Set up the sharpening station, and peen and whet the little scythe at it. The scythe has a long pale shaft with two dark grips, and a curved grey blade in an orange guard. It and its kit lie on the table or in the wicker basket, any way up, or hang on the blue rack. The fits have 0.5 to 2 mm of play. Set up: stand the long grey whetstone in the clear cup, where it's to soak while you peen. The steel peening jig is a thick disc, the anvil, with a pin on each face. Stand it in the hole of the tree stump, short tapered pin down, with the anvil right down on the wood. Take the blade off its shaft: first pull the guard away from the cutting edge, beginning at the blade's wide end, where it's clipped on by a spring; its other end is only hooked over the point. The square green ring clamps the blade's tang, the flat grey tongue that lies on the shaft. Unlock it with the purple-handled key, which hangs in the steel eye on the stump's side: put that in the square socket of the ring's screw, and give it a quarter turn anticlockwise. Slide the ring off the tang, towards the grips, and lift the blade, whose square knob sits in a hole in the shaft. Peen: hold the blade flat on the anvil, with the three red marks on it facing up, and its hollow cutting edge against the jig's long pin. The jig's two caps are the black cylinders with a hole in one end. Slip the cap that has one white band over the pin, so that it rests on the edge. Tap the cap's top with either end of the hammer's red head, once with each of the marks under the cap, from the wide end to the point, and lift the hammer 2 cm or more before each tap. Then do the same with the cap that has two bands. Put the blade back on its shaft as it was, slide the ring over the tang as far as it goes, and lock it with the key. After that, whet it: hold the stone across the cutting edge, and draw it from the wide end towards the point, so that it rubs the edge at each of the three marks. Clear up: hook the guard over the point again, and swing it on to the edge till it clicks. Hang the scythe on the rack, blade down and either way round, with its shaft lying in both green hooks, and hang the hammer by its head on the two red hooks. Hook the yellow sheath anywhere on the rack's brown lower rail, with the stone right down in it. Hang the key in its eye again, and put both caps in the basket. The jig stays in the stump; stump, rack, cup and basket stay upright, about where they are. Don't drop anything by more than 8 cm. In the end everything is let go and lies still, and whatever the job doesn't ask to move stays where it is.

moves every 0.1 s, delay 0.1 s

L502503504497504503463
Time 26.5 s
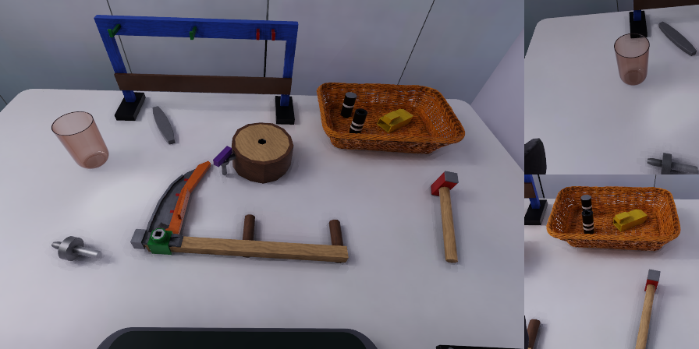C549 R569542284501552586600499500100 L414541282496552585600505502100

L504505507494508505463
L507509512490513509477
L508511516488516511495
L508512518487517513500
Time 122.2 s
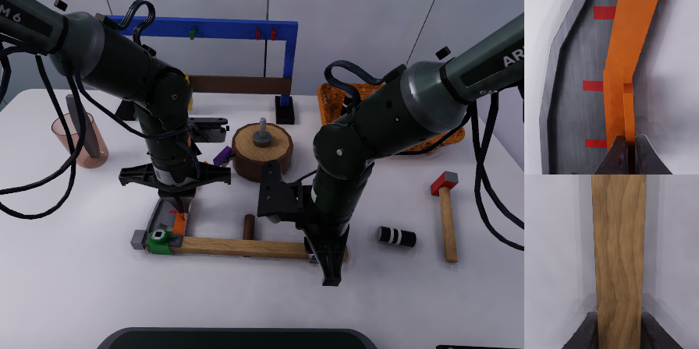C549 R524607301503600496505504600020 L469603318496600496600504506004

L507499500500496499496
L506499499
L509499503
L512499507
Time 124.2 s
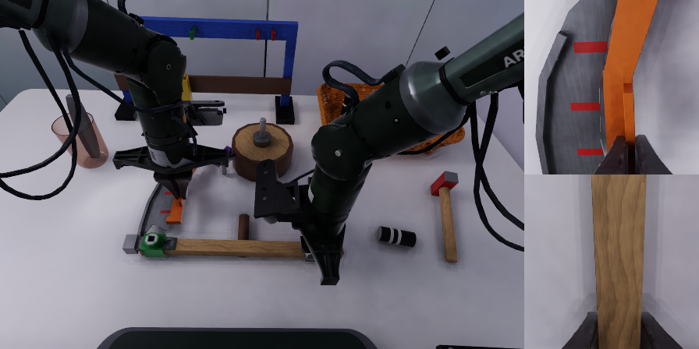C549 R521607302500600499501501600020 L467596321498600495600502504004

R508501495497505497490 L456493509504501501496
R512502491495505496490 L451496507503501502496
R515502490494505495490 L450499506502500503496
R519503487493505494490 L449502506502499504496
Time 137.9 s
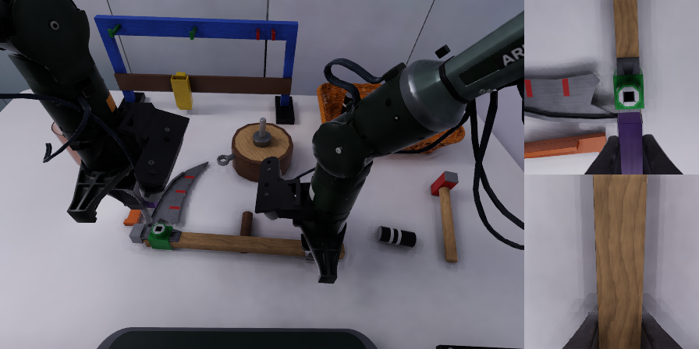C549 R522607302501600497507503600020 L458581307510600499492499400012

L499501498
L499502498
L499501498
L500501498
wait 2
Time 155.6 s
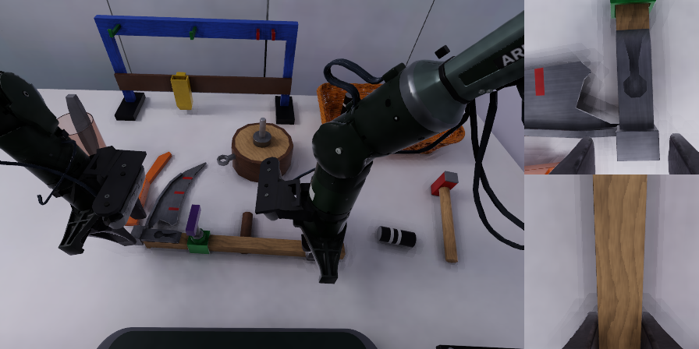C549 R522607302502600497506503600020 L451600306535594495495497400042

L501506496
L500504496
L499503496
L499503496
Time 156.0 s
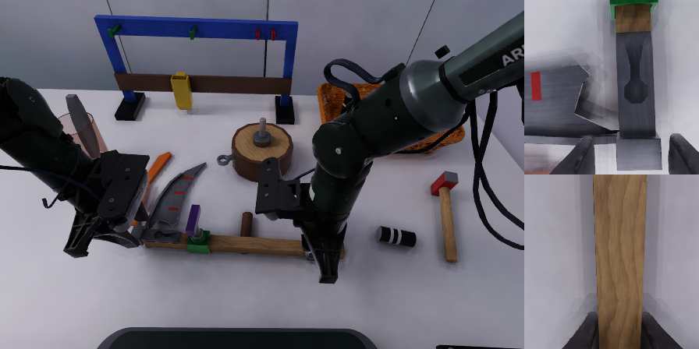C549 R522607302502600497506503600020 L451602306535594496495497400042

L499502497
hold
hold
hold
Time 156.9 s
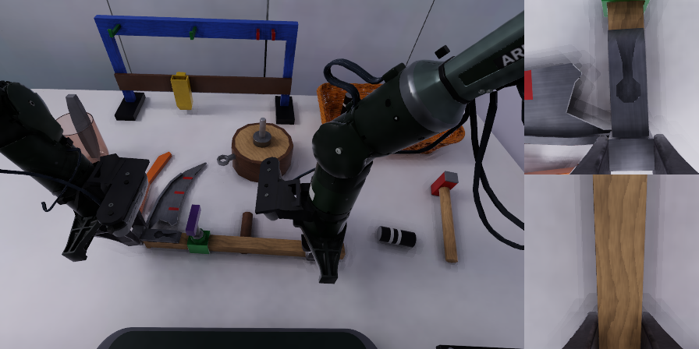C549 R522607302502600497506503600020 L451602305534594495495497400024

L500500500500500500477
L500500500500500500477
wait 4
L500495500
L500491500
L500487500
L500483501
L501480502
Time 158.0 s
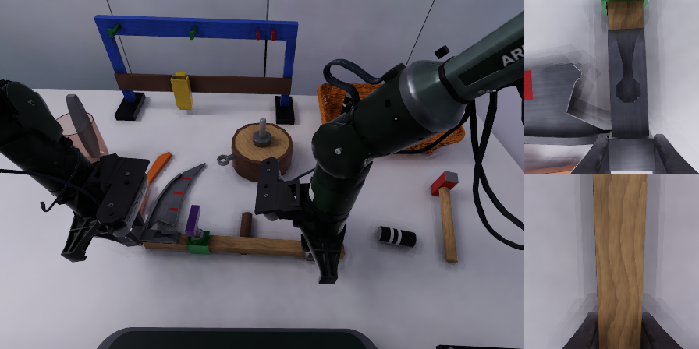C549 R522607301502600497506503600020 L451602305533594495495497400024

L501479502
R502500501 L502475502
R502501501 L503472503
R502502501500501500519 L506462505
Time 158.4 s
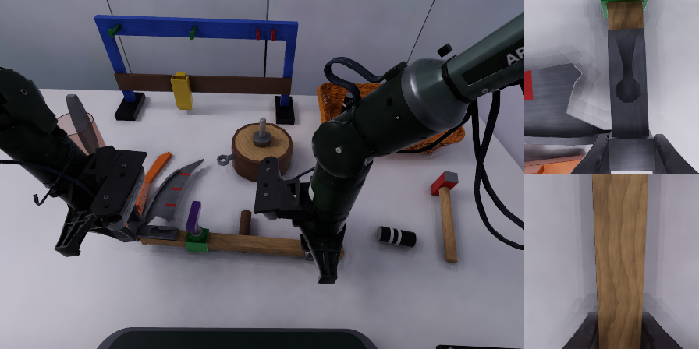C549 R522606301501600497506503600020 L450598305532594495495496400024

R502502501500501500519 L509454507
R501502501500501500515 L509453507501501499490
R493496510503501503500 L514455512502501499490
R491495511504501504500 L518455516503501499490
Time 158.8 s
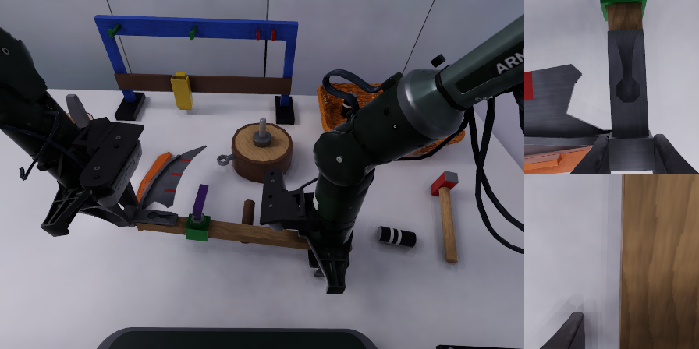C549 R525608298505600493506507600037 L452587306532595493493495400024

R492495511504500504500 L522454518504502499490
R492495510504500503500 L516464514504501499490
R494496508503500503500 L522478519505501498490
R495496506502500503500 L530490525506501498490
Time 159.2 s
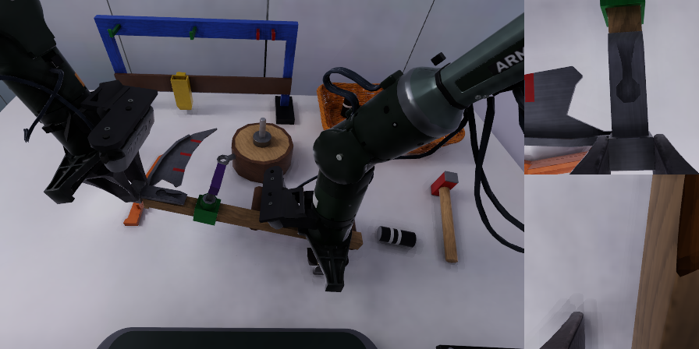C549 R525608299505600493506506600037 L457578310530595492489496401024

R496497504 L537497531506502498490
R498498502 L530497527505500498490
R498485501 L530501529506499498490
R499472501 L532503533507499498490
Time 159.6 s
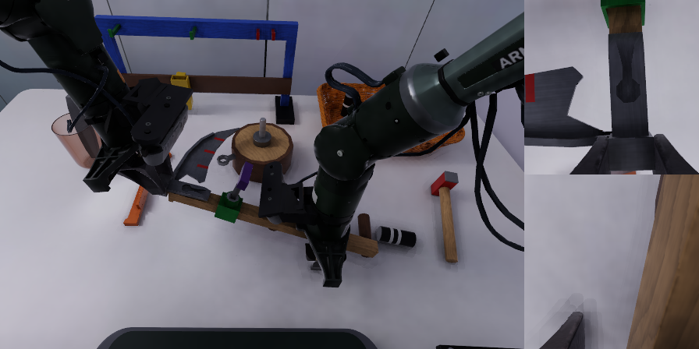C549 R524607300503600495507505600037 L465580314528596491483495402024

R500471500 L530503532508498497490
R506472506500504500530 L527500527507497496490
R511473515501508501530 L523498524507496496490
R511477517501509501517 L520495521506495496490
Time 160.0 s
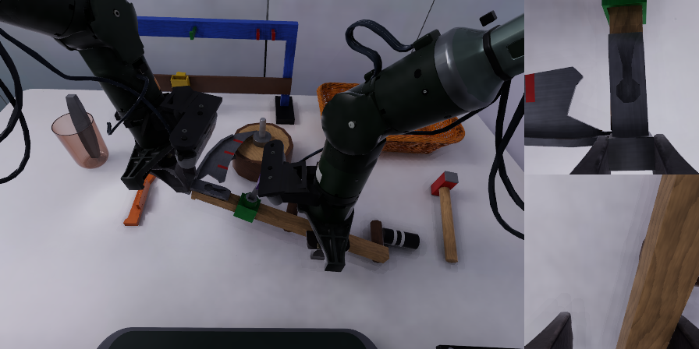C549 R523598303500600498508502600058 L472585319526596492479497402024

R514483524502513502500 L519496514505496496490
R516488529502515502500 L518497508504497497490
R515491528502515502500 L517497506504497497490
R515491531503516503500 L514495506504498497490
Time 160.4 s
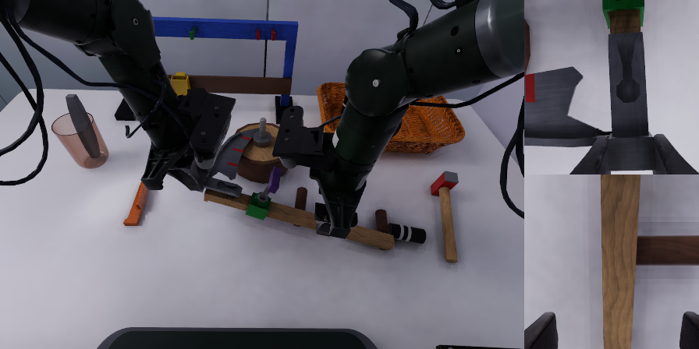C549 R526592313496600503521498598067 L476586321527596495482500402024

R516491533503517504500 L510494506503499497490
R515492530503516504500 L507493505503500498490
R514491531503516505500 L507493505503500498490
R514491534504517505500 L507493505503500498490
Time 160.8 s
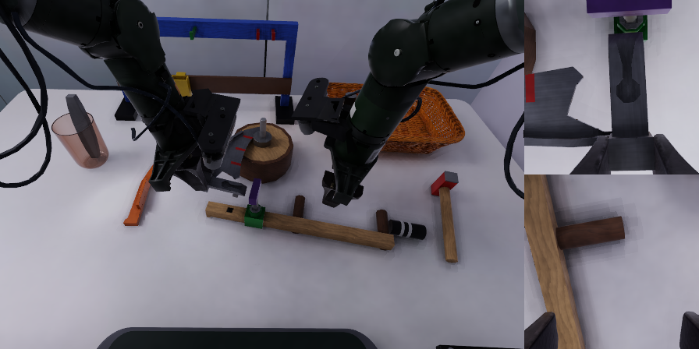C549 R531589323493599508537495593067 L477587321528596496484500401024

R512492532504516505500 L506493505503501498490
R513493534504517505500 L506494505503501498490
R513495536503518505500 L505495504502501498490
R512497530502516504500 L504496503
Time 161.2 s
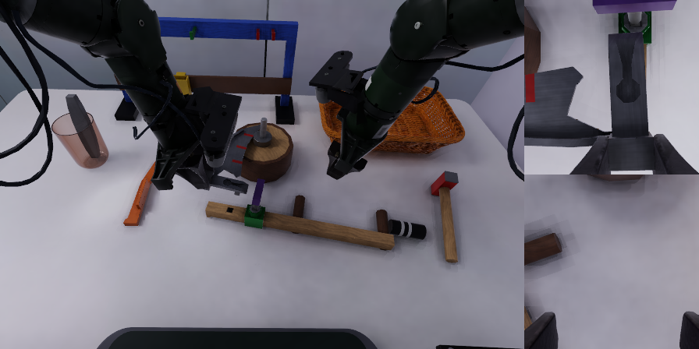C549 R535585334489598516553492585067 L478586322528596497485501401024

R512497531502517504500 L503497501
R513497533503518505500 L501498500
R512498530502516504500 L501499499
R513498533503517505500
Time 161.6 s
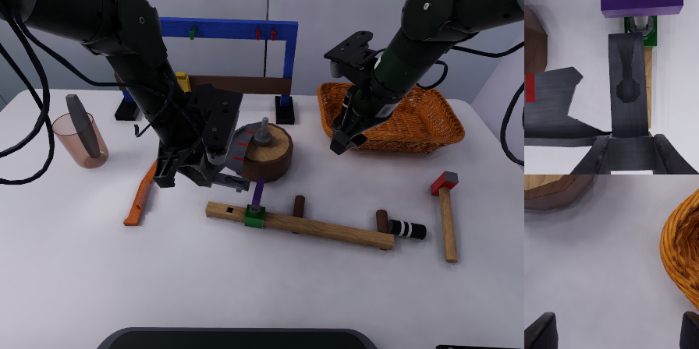C549 R539582345488597523567491574067 L479586323529596498485502401024

R514497535503517505500
R512498532503516505500
R513499535504516505500
R514500537504517506500
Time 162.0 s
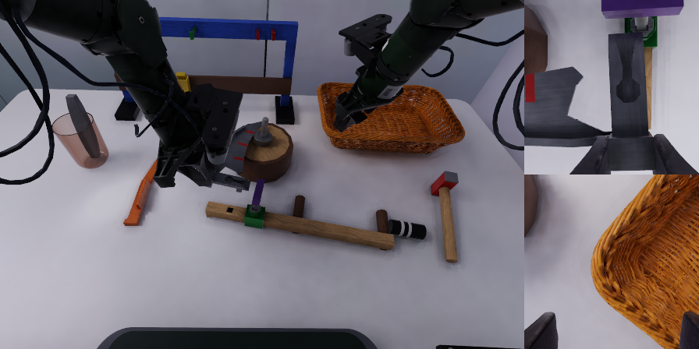C549 R543580356488595530579491561067 L479586323529596498485502401024

R513500534504516506500
R514502536504516506500
R514505536504516506500
R513506534504515506500
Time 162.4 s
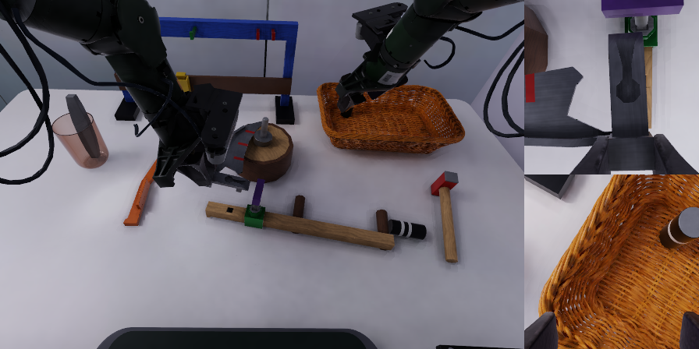C549 R547579368488592537588493546067 L479586323529596498485502401024

R510507522502511504500
R508508518501509503500
R506509517501508503500
R507510517501508503500
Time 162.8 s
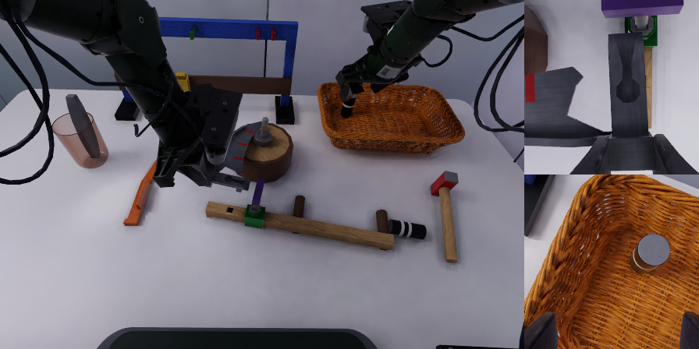C549 R550580375489590542593495536067 L479586323529596498485502401024

R507510515501508503500
R506509512501507502500
R506508511501506502500
R506508510501505501500
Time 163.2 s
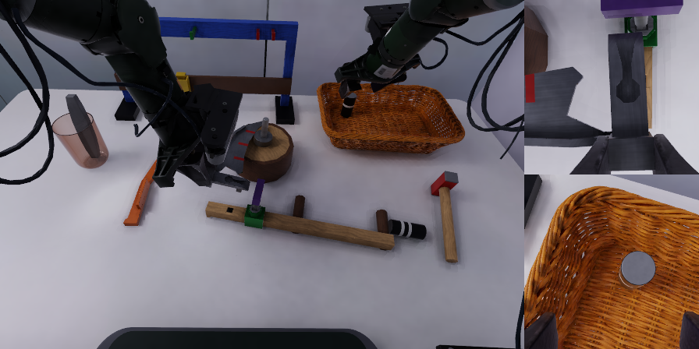C549 R552582380489589544596498528067 L479586323529596498484503401024

R506508510501504501500
R506508510501505501500
R505507507500504500500
R504506504
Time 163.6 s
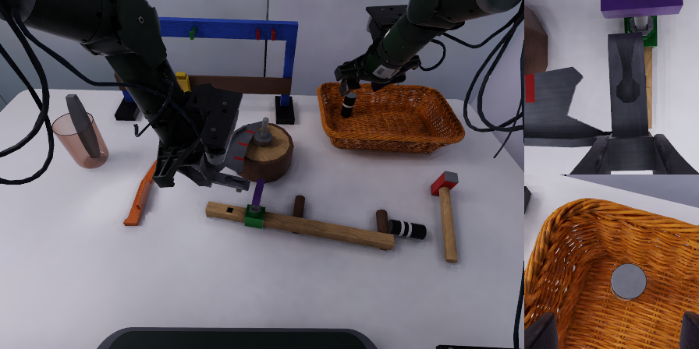C549 R553583383490588546597499525067 L479586323529596498484503401024

R503505502
R502505501
R502506501
R502505501
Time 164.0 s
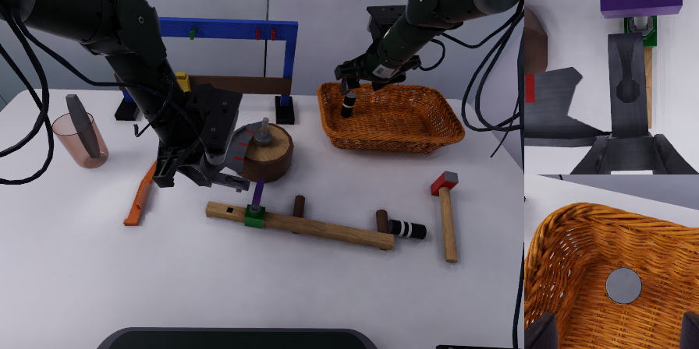C549 R553583383491588546597498523067 L479585323529596498484503401024

R501503501
hold
hold
hold
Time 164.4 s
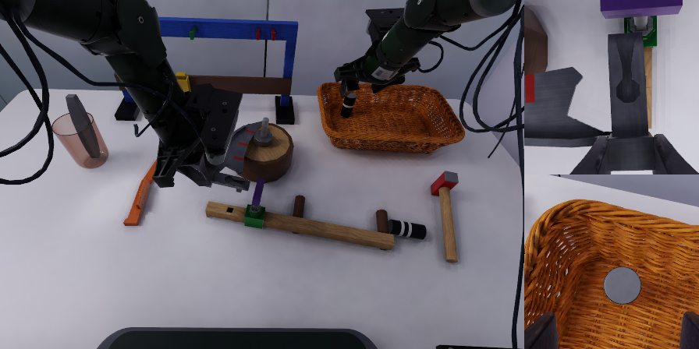C549 R553584383491588546597498523067 L479585323529596498484503401024

hold
R500509506500500500481
R500517510501500500481
R500520511501500500489
R499519510
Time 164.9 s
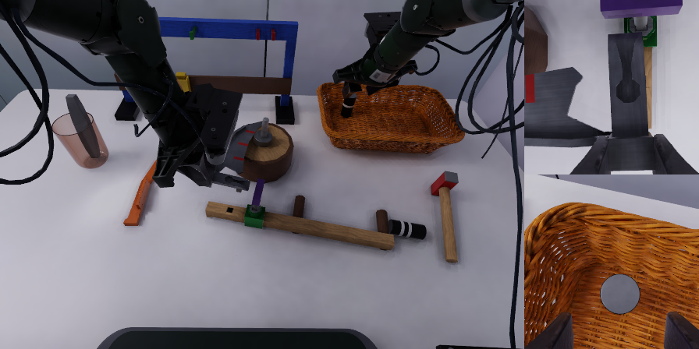C549 R553587385491588546598498522049 L479585323529596498484503401024

R499514510
R498510509
R498507507
R498506505
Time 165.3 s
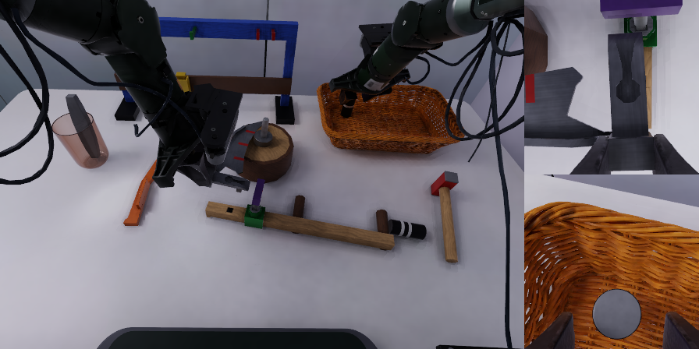C549 R553593388492588546598498522049 L479585323529596498484503401024

R498506505
R498507505
R498507505
R498506504
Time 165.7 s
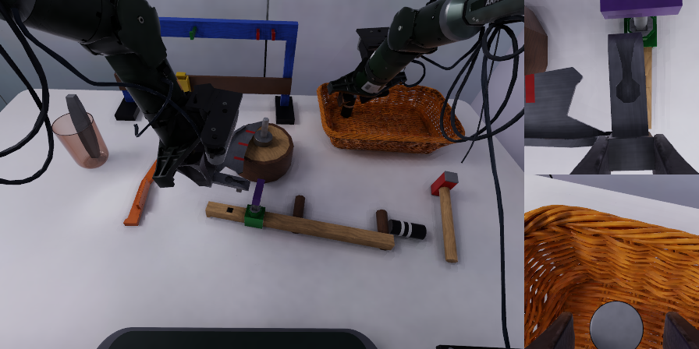C549 R553595389492588546598498522049 L479585323529596498484503401024

R498503503
R498501502
hold
hold
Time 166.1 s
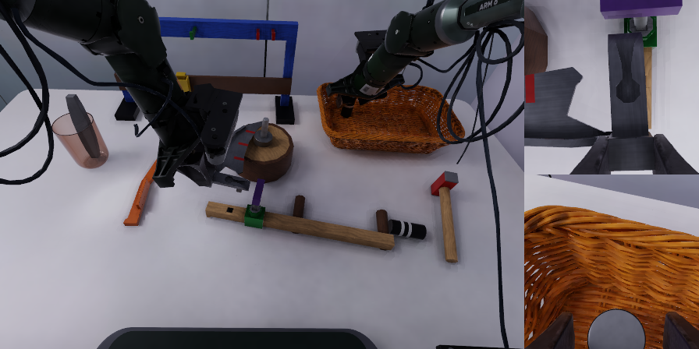C549 R553596390492588546598498522049 L479585323529596498484503401024

hold
hold
R499499500500499501460
R499499500500499501460
R500500500500499500466
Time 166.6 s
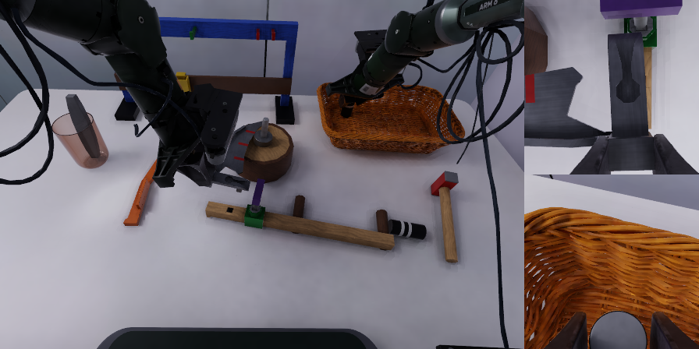C549 R553596390491588546597498523030 L479585323529596498484503401024

R501500500500500500475
R500500500500500500475
R500500500500500500475
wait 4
R500488500 L498500502501503499490
R500477499 L495499504501505499490
R497468496500499500490 L493499506501508498490
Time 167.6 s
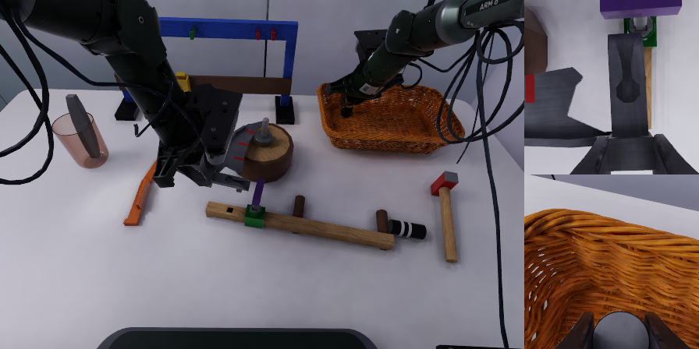C549 R553596390491588546597498523026 L479585323530595498483503401024

R494461493501497500490 L492499507501509497490
R486461485503493500490 L489500509
R478465478504489500490 L491501507
R473473473503487500490 L493501505
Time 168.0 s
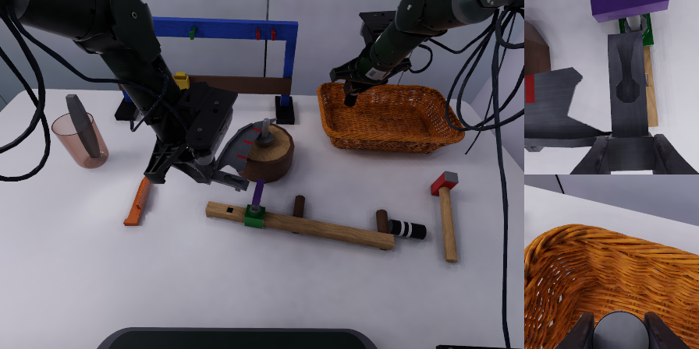C549 R552586388489588547596498526026 L478585324533594497473506404024

R469477471503486501490 L494502505498497501490
R469476471504486501490 L494502504498497501490
R469474471504485501490 L494502504498497501490
R468475471505485501490 L494503504498497501490
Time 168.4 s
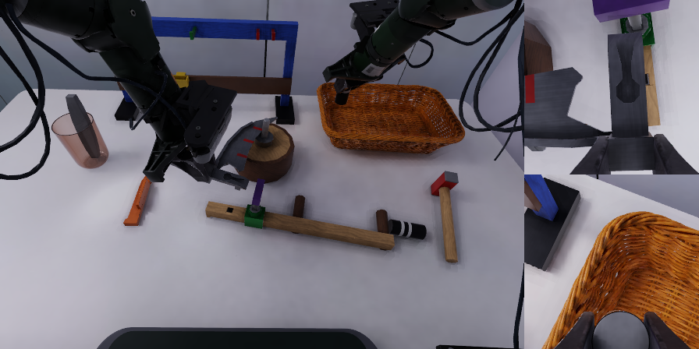C549 R543579380481587547591498540026 L478584324533594497472507404024

R467477469505484501490 L494503503499497501490
R467480469505485501490 L495503503499497501490
R467484468505484501490 L496503502499497501490
R466486468505484501490 L497503501499497501490
